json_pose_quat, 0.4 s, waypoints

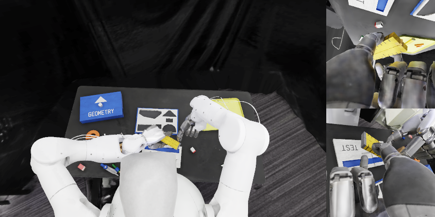R 364 -117 173, -79 48 -37, -22 35 91, 21, tips -43 -82 197, -41 -108 196, -22 -77 99, -3 -78 93, 16 -85 82. L 370 -45 155, 13 -42 -90, 81 -47 34, 38, tips -50 70 198, -52 118 198, -28 75 100, -8 77 94, 9 86 86. Camera 78 -28 1154, 43 -1 -90, -1 -100 0
{"right": {"position": [0.364, -0.117, 0.173], "rotation": [0.319, 0.338, -0.756, -0.461], "gripper": 0.021, "thumb": [-0.043, -0.082, 0.197], "index": [-0.041, -0.108, 0.196], "middle": [-0.022, -0.077, 0.099], "ring": [-0.003, -0.078, 0.093], "little": [0.016, -0.085, 0.082]}, "left": {"position": [0.370, -0.045, 0.155], "rotation": [0.222, 0.857, 0.462, -0.044], "gripper": 0.038, "thumb": [-0.050, 0.070, 0.198], "index": [-0.052, 0.118, 0.198], "middle": [-0.028, 0.075, 0.100], "ring": [-0.008, 0.077, 0.094], "little": [0.009, 0.086, 0.086]}}

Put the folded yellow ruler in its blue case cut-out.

{"right": {"position": [0.387, -0.131, 0.184], "rotation": [0.318, 0.337, -0.756, -0.462], "gripper": 0.023, "thumb": [-0.043, -0.082, 0.196]}, "left": {"rotation": [0.223, 0.857, 0.462, -0.044], "gripper": 0.029}}
